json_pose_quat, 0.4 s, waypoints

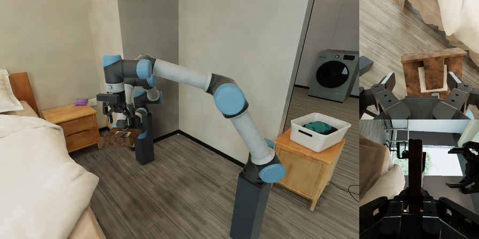R 521 88 809, 77 64 7, -5 -4 100, 17. L 591 186 915, 0 0 -100, 57 -82 0, 85. Camera 977 1015 1338, -61 -67 -42, -74 67 0
{"right": {"position": [0.521, 0.088, 0.809], "rotation": [0.309, 0.290, 0.619, 0.661], "gripper": 0.017}, "left": {"position": [0.591, 0.186, 0.915], "rotation": [0.000, 0.955, 0.296, -0.001], "gripper": 0.085}}

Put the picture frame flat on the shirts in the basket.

{"right": {"rotation": [0.309, 0.290, 0.619, 0.662], "gripper": 0.000}, "left": {"position": [0.597, 0.151, 0.896], "rotation": [0.000, 0.940, 0.342, -0.001]}}
